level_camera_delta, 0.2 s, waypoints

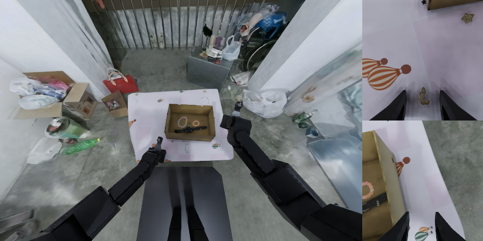R 263 506 274, 16 85 51, 95 1 -32, 29. L -132 675 148, 10 91 39, 97 0 -25, 38. Base. Camera 688, 0 87 50, 100 0 0

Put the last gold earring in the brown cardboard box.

R500500500500500500501 L500501501500500500462 B500500500
